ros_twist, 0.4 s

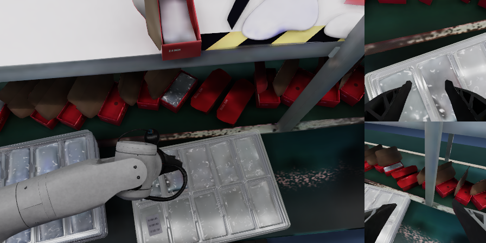R 251 -402 353, 74 33 -59, 38 -92 -3, 82. L 331 77 112, 32 -12 -94, -22 -97 6, 50. Camera 109 30 877, 40 -3 -92, -9 -100 0

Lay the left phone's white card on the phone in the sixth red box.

right_twist: {linear: {x: 0.000, y: 0.000, z: 0.000}, angular: {x: 0.00, y: 0.00, z: 0.00}}
right_gripper: {position: 0.082}
left_twist: {linear: {x: -0.268, y: 0.046, z: -0.005}, angular: {x: 0.13, y: 0.57, z: 0.75}}
left_gripper: {position: 0.049}
